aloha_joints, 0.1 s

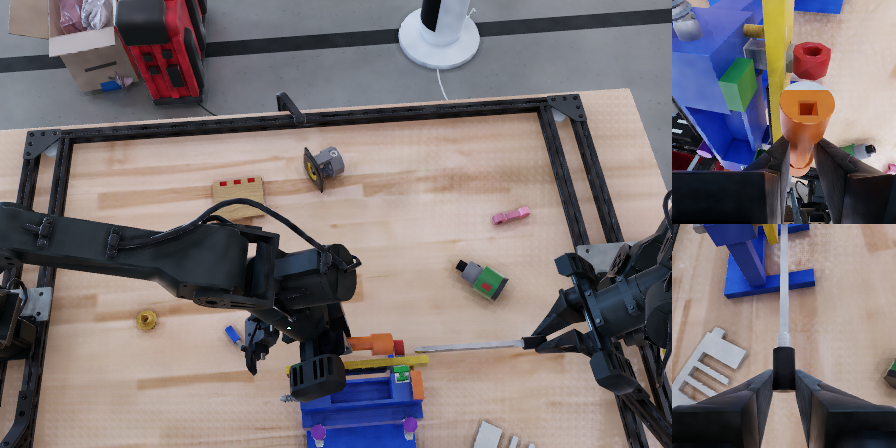R joints 53 28 23 -47 28 -131, -87 -289 125, -14 71 -69, 98 -2 -21, 16. L joints -7 112 94 -41 6 167, -76 -29 160, -16 -50 -85, 98 2 -19, 16. Camera -271 -10 904, 44 -3 -90, -8 -100 -1
[-0.123, 1.953, 1.638, -0.717, 0.102, 2.919, 0.20, 0.921, 0.490, 0.395, -0.816, 0.496, -2.287, 0.20]

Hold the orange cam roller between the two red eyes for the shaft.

[-0.121, 1.970, 1.662, -0.722, 0.105, 2.923, 0.00, 0.921, 0.490, 0.395, -0.816, 0.496, -2.287, 0.00]
